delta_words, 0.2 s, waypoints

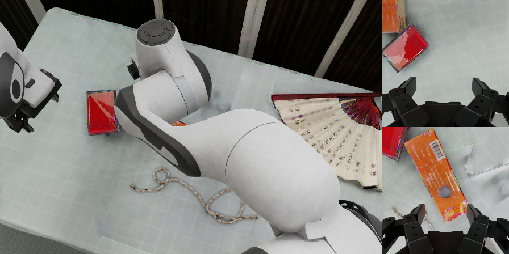R -60 865 426, 1 100 0, 83 -1 56, 65. L -355 811 397, 1 100 -1, -51 0 -86, 85. Camera 1028, 0 91 41, 100 0 0

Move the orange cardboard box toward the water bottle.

R right 1 up 2 near 3 ccw 1 open 1 L right 0 tipaway 0
